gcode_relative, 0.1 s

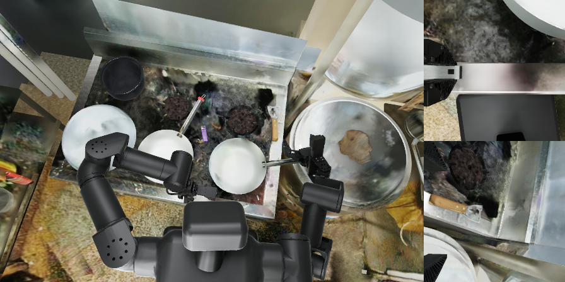R 485 -325 178, 79 23 -56, 27 -96 -1, 108. L 233 97 17, 0 -9 -100, -99 11 0, 20. Camera 42 0 1327, 33 2 -95, 7 -100 0

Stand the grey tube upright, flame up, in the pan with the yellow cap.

T2 G91 G1 X0.0 Y0.0 Z0.0 A0.0 B0.2 C-0.1 S8.2
